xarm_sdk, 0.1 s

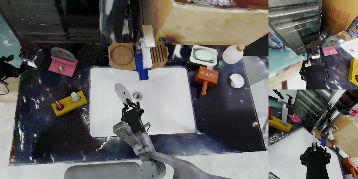R 393 -94 228, 94 26 -20, 33 -75 58, 9. L 553 301 255, 78 -37 -50, -43 -90 -1, 49. Camera 161 -5 1012, 34 -14 -93, -7 -99 13
right.set_servo_cartesian([392.6, -94.5, 228.1, 109.3, -52.3, 90.1])
right.set_gripper_position(109)
left.set_servo_cartesian([553.3, 301.4, 254.7, -178.6, -60.1, -26.8])
left.set_gripper_position(596)

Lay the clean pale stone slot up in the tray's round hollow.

right.set_servo_cartesian([412.6, -96.0, 229.2, 105.4, -43.5, 93.5])
right.set_gripper_position(0)
left.set_servo_cartesian([553.3, 301.5, 254.6, -178.6, -60.1, -26.7])
left.set_gripper_position(607)
